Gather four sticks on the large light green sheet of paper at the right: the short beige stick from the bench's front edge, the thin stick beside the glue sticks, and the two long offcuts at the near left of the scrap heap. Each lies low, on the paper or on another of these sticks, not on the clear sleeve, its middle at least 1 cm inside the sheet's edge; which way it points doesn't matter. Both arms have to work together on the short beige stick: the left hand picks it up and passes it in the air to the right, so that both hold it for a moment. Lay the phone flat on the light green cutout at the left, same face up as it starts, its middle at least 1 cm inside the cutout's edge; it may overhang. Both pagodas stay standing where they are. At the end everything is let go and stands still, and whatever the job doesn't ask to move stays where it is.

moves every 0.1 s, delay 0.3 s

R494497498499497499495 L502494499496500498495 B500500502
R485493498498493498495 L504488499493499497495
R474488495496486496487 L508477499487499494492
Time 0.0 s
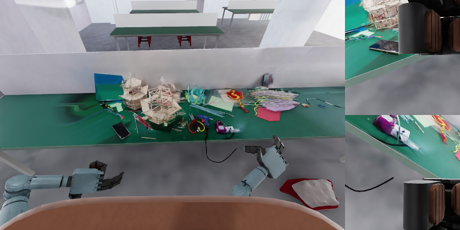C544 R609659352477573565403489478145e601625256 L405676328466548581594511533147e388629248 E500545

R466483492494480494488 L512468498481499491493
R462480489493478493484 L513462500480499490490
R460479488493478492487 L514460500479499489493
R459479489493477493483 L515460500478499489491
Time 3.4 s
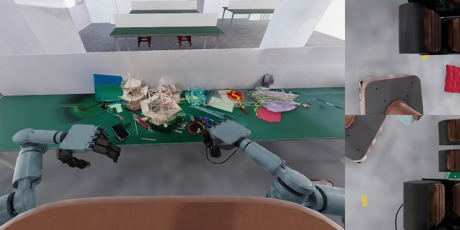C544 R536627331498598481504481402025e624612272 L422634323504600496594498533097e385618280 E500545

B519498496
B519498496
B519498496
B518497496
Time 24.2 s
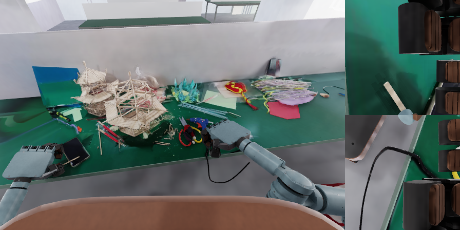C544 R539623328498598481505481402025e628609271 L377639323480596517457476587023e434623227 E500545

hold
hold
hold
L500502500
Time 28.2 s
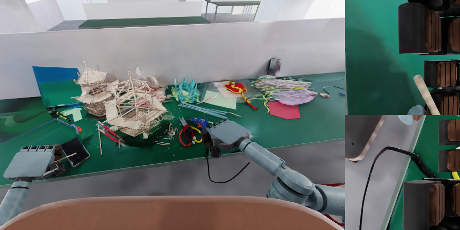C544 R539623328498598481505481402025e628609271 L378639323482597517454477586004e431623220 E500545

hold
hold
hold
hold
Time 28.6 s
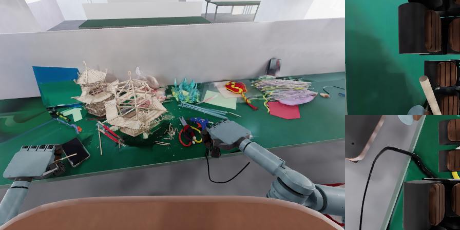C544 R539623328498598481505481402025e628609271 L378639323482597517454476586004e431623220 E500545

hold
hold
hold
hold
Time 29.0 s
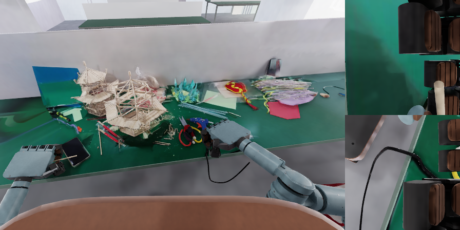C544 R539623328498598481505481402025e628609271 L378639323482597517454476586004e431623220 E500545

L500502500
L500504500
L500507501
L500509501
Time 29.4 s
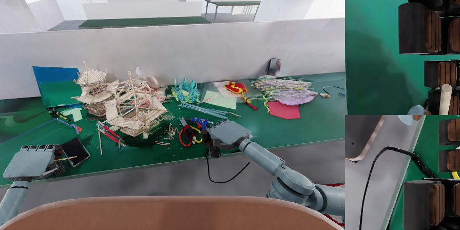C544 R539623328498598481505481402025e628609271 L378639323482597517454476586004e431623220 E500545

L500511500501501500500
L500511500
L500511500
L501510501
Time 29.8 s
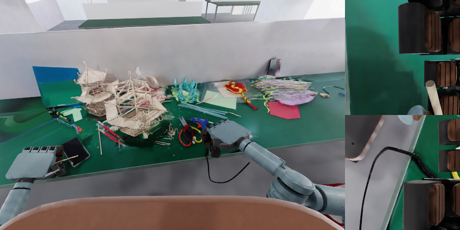C544 R539623328498598481505481402025e628609271 L378642323482597517455477586004e431623220 E500545

L501508500
L500506500e496501495
L500503500e496501495
hold
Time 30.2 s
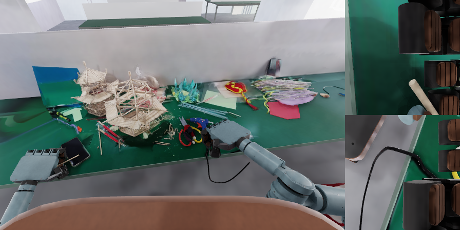C544 R539623328498598481505481402025e628609271 L378646323481597518455476586004e431623221 E500545

L500501500500500501505
hold
hold
hold
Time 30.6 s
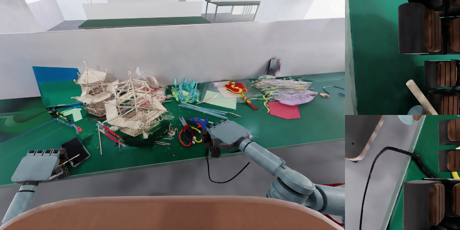C544 R539623328498598481505481402025e628609271 L378647324482597518455476586005e430624220 E500545

hold
hold
L500500500500500500506
L500501500500500500506
hold
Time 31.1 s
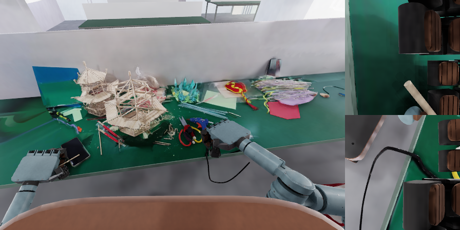C544 R539623328498598481505481402025e628609271 L378647324481597518456475586007e430624220 E500545

hold
hold
hold
L500500500500500500510
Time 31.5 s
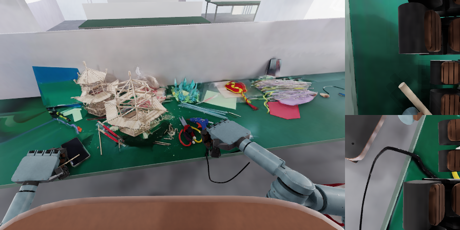C544 R539623328498598481505481402025e628609271 L378647323481597518456475586011e430624220 E500545

L500500500500500500510
L500501500500500500506
hold
hold
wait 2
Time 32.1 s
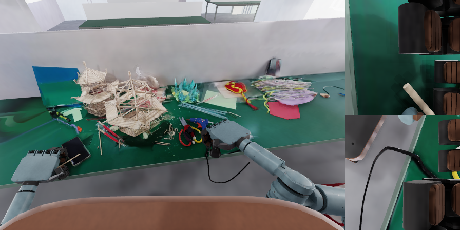C544 R539623328498598481505481402025e628609271 L378647323481597518455475586017e430624220 E500545

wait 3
L500500501499498500500
L500500501499497500500
L501500501500494500500
L501499502500491500500
L502499502500490499496
L502499502500490499500e520489503
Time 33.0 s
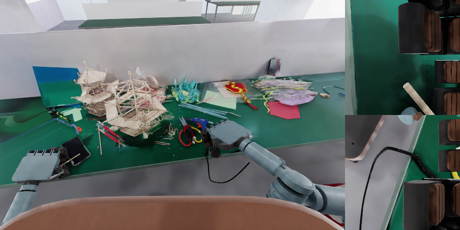C544 R539623328498598481505481402025e628609271 L378647324481597517454476585018e432623221 E500545

L502499501500493499500e510493497
L503500501500496499500
L501500501500498499494
L500500500500499499494e499500498
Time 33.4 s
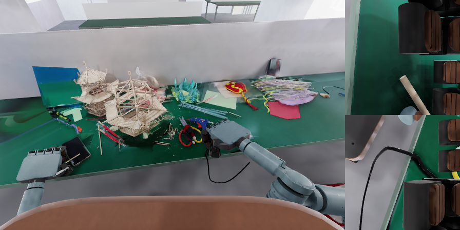C544 R539623328498598481505481402025e628609271 L378647325478597514442476578016e441619224 E500545

hold
hold
hold
hold
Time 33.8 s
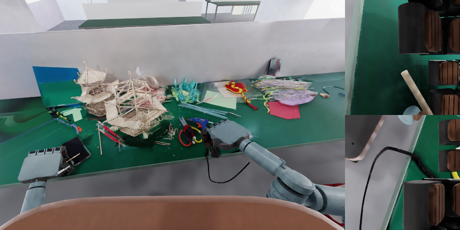C544 R539623328498598481505481402025e628609271 L379646325479597513439476576008e443617224 E500545

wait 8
L500498501
L500495500
L500490500
L500487500e490503485
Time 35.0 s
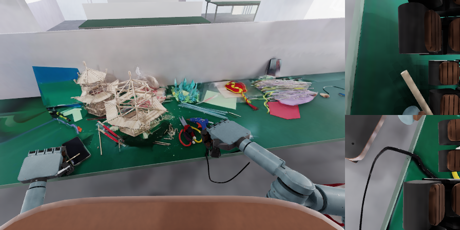C544 R539623328498598481505481402025e628609271 L379646325479597513439476576008e443617223 E500545

L500485500e486504482
L501485500
L500491500
hold
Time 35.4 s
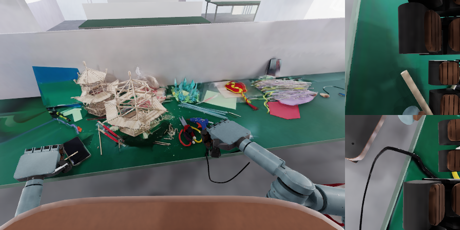C544 R539623328498598481505481402025e628609271 L378642325479597513439477576008e441618220 E500545

hold
hold
R493504500499502500500 L504497501
R486506500499504501500 L508492501
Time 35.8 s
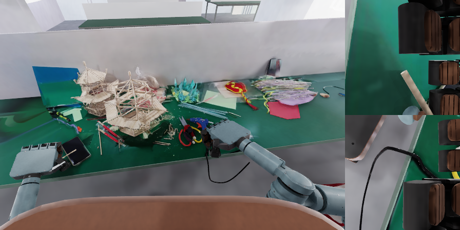C544 R539623328498598481505481402025e627609272 L378638325479597513439476576008e439618217 E500545

R471511500499508502500 L519488502500503500500
R461517500498512502500 L528487503501506501500e499495485
R453518498497512503500 L537492504503511501500e495497483
R451518499497513503500 L545498505504515500500
R453517499497513503500 L546501505504516501500
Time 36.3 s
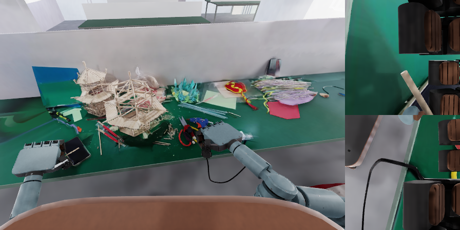C544 R531627329494598480496480402025e616613273 L384634326478597514442476577008e440617216 E500545

R455516499498512502500 L546502505504516501500
R467512499499508501500 L547502506504517501500e484505491
R479508499499505501500 L547502506504517501500e481508494
R490504500499503501500 L547502505504517502500
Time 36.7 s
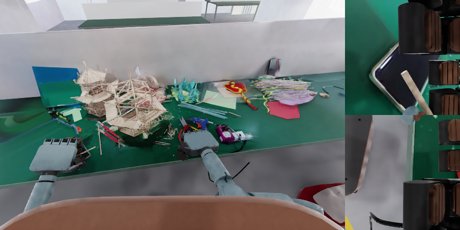C544 R512635329486596478477475406025e592617272 L403633328481595524460470586008e438616210 E500545

R497501499 L547502506504517501500
L547502506504517501500
L547501506504517502500
L547501506504517501500
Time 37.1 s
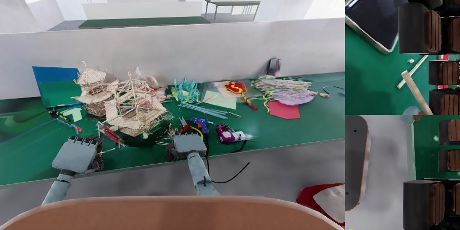C544 R504638329483596478471474408025e581616270 L423633330487593534483464592008e432618209 E500545

L547501507504517501500
L547502507504517502500
L547501506505517502500
L546501506505517501500
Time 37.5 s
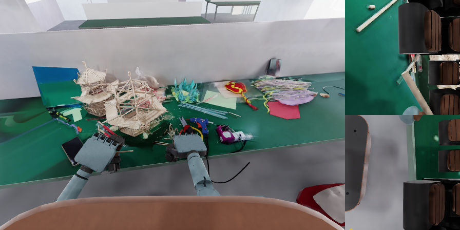C544 R504638329483596478471473408025e580616270 L443634333495591542507458591008e426622214 E500545

L547501507504517501500
L545500507504517501500e501504534
L542500506504516501500e503501535
L530500506503511501500
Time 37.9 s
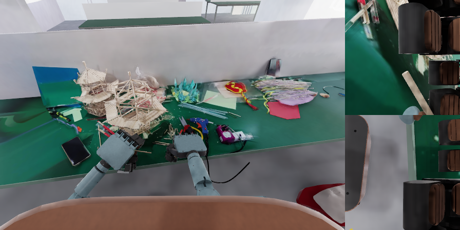C544 R504638329483596478471473408025e580616270 L461634335503588547528454584008e422625223 E500545

L520500504502507501500
L510500502501503500500
L503500500
hold
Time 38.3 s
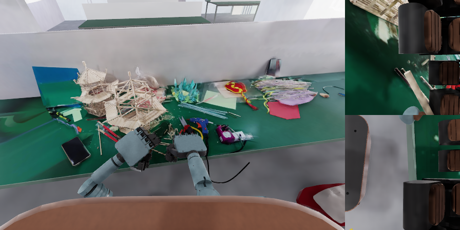C544 R504638329483596478471473408025e580616270 L479635338513586550547450573008e422626236 E500545

hold
hold
hold
hold
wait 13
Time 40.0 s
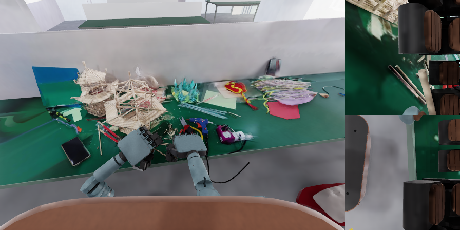C544 R504638329483596478471473408025e580616270 L480635338513585551549450572008e422626238 E500545

hold
hold
R502497501 L500498500
R505493501 L500495500
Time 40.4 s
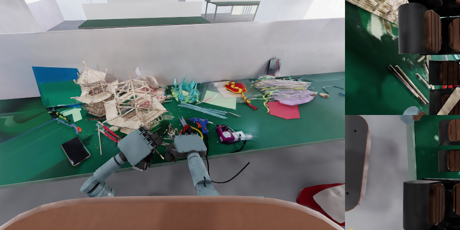C544 R504638329483596478471473408025e580616270 L480635338513585551549450572008e422626238 E500545

R509485501 L501490501
R513479501 L502487501
R511478503502499506500 L502484500
R507479505503498511500 L502483500
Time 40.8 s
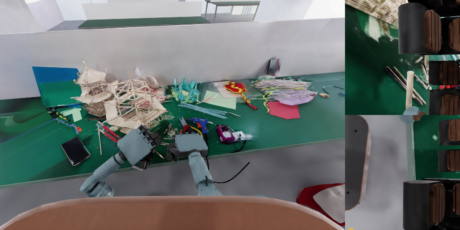C544 R505636329483596478471473408025e581616270 L480633338514585551548450572008e422626238 E500545

R505484507505497517500 L503482501
R501486508506496522500 L503481501
R503490509506495522500 L505479501
R502489509506495523500 L506477501
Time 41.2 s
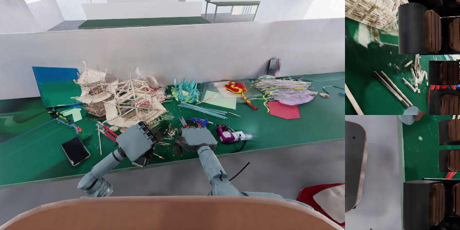C544 R509626330471594480476473407025e588616271 L482626338514585550548450572008e422626238 E500545

R502490509506496522500 L506476502
R501491509507496522500 L506475502
R501491509507496523500 L507475502
R501491510506496522500 L506475502
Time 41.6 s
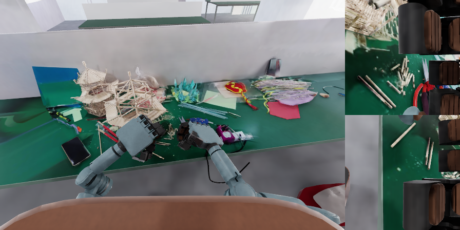C544 R508619334440578485493476403025e603619268 L484617339514586550548450572008e422626239 E500545

R500491510507496521500 L506475502
R500490510508496522500 L507474502
R499490510507495522505 L507474502
R498490509507496521505 L506474502
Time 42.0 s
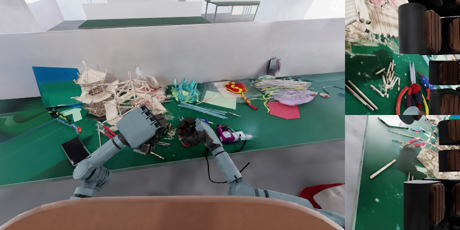C544 R508613337415551486507485401025e610619267 L487607339514586550549450572008e423625242 E500545

R497490509507496521500 L506476502e509495512
R496490508507496521500 L506477503e511495511
R496492506505498514500 L504483502
R496495503503499508500 L502488501
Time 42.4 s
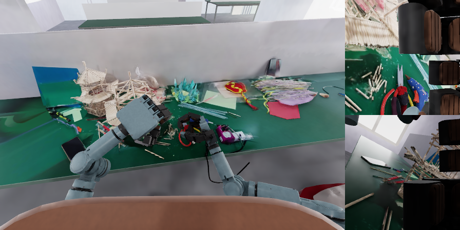C544 R508608341404523484516497401026e607617271 L489597340514586550549450572008e424624247 E500545

R498498501502499505500 L501495500
hold
hold
hold
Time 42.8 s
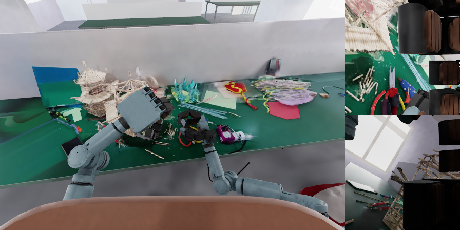C544 R507604344402501481519508402027e596615275 L491590340514585550549450572009e427622250 E500545

hold
R500502498501499496505 L496505497498502501500
R501505496502499493505 L492510494496503502500
R502510493504499487509 L483519490493505503500
R502514490506498482508 L477526485490508504500
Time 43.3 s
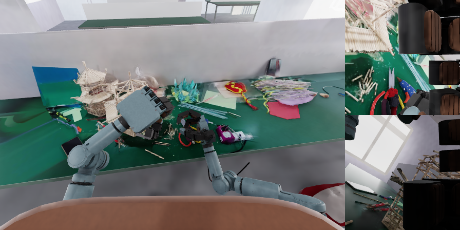C544 R507605344402500481519509402027e595615275 L491589340514585550549450572009e427622250 E500545

R504514489506497480512 L473531483489509506500
R503515488506498479509 L471533482489510506500
R504515488507498479512 L471533482489510506500
R503516487507497479509 L471533482488509506500
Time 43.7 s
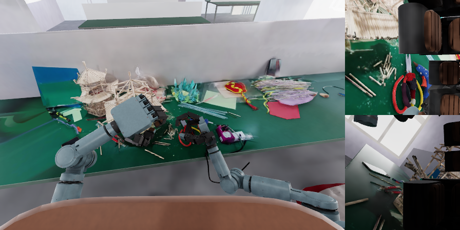C544 R507609340405524479524511404039e605613276 L484598334514592537558462572008e417625252 E500545

R503516488506497478512 L471533482488509506500
R503515488506497479509 L472533482488510505500
R503514488507498479513 L473531483488509505500
R503515488507498479509 L474530483489509505500e482498503
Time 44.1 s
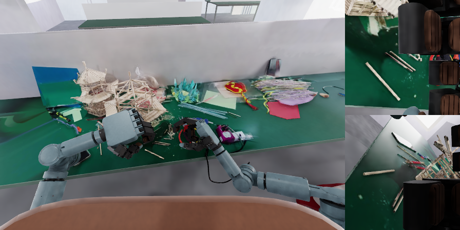C544 R507616335420556480531512406054e617610278 L472612326511598518571480567008e403626254 E500545

R502514486506497479512 L481522488492507504500e489499502
R502514487506497479509 L488514493495504502500
R502513487506497480512 L495507497
R501514487506498479509e500510488 L499502499
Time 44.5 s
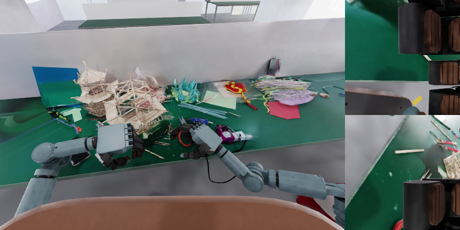C544 R508622330440579485538511408067e624606278 L463623318506600501580495559008e394626255 E500545

R500514487505498480512e495514486
R499512485503497483509
R499509489502498488507
R499506492502499492500
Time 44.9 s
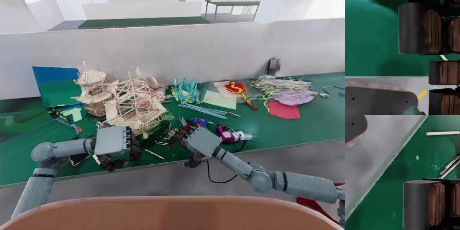C544 R510630325476597495544507410084e626607276 L460626317504600497582498557008e392625255 E500545

R499503496501500496500
R499501498
hold
hold
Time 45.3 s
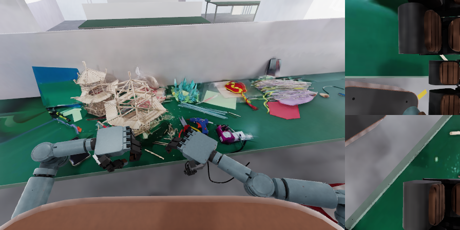C544 R510633321493600499547502412091e624608275 L460626317504600497582498557008e392625255 E500545

hold
B501501506
B502501512
B504501517
B505501519
B505501520
B505501520
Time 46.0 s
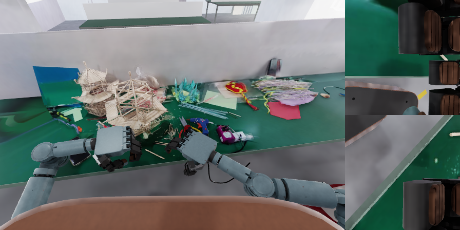C545 R509632321493600498548502412092e624607278 L459626316504600497581498558008e392624253 E500545

B505501521
B505501521
B505501521
B505501521
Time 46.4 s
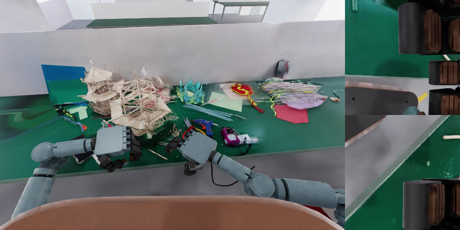C545 R509632321493600498548502413092e624607278 L459626316504600497581498558008e392624253 E500545

B505501521
B505501521
B505501521
B505501521
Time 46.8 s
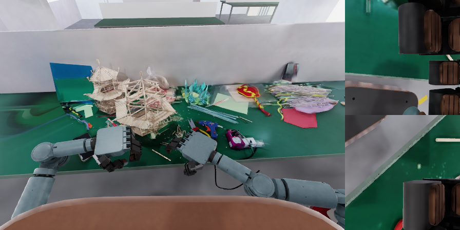C543 R509631322493600498547502412092e623606277 L459625317504600497582498557008e391623255 E500545

B505502521
B505502521
B505502521
B505501521
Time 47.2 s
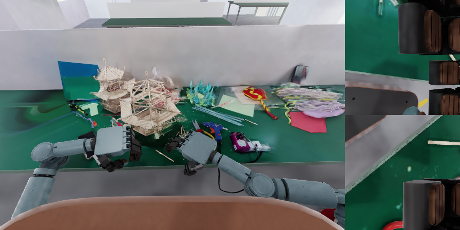C544 R509634320493600499547502412092e624609276 L459627317504600497582498557008e392626255 E500545

B505501521
B503501515
B502501509
B501501505
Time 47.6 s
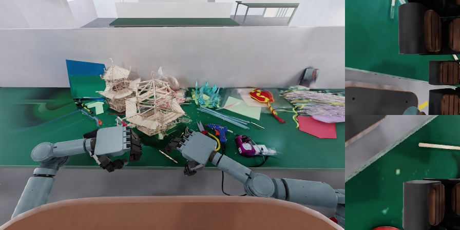C544 R510633321493600499547502412092e625608276 L460626318504600497582498557009e393625256 E500545

hold
hold
hold
hold
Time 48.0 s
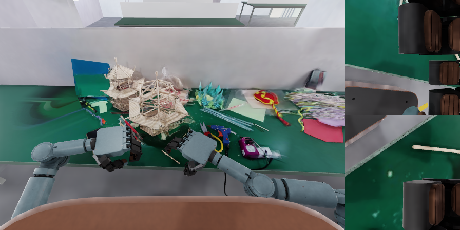C544 R511633321493600499546502411092e625608276 L461626318504600497582498557009e393625256 E500545

R497503502499500499492 L500501500500500500491
R495505503498500498492 L500501500500500500491
R489509506496500496471
R485514508494500493476
R484514508494500493477
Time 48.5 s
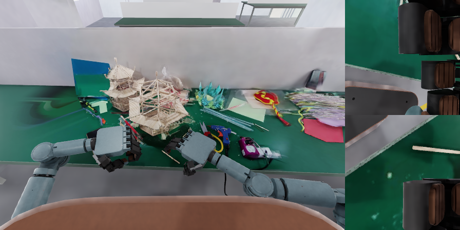C544 R510633321493600498546501411091e624608276 L461626318504600497583498556003e393625256 E500545

R485514507495501494483
R490514505497501496491
R494512502
R498509501
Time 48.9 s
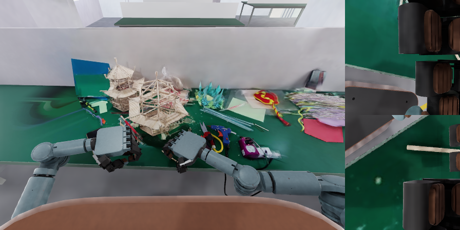C544 R504639325503599489545489412041e617604284 L461626318504600497583498556000e393625256 E500545

R500507500
R500504500
hold
hold
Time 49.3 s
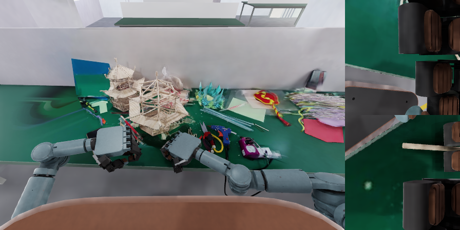C544 R503644326506599488544487411035e613604286 L461626318504600497583498556000e393625256 E500545

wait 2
R501499500 L500500500500500500514
R501498499 L500500500500500500508
R500501499
R500504500
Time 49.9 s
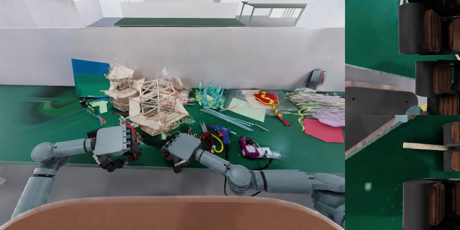C544 R502644326506599488544486411035e613605285 L461626318504600497583498556002e393625256 E500545

R498505502500500499494
R495505504500500499494
R493505505500500500491
R493505505500500500493
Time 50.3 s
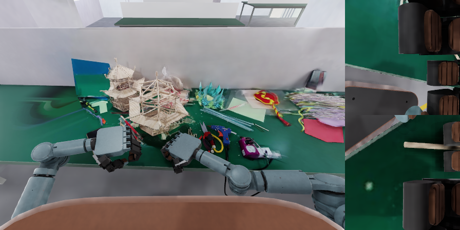C544 R503644326506599488544487411033e613605285 L461626318504600497583498556006e393625256 E500545

R494505504500500500491
R495505504500500500493
R495505504500500500493
R495505504
